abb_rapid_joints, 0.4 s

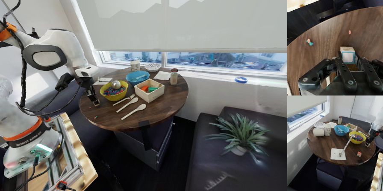R joints -9 -32 -5 -170 -3 139 8, 298 -66 39, -1 0 -100, 33 95 0, 30. Camera 215 -587 373, 52 60 -60, 70 -71 -10
MoveAbsJ [-8.7,-31.7,-4.7,-170.4,-3.4,139.3,8.3], vmax, fine, tool0;
g_MoveTo 30.0;

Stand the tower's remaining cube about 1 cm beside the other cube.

MoveAbsJ [-0.8,-38.1,-3.1,-164.8,-1.9,128.0,5.2], vmax, fine, tool0;
g_MoveTo 0.0;
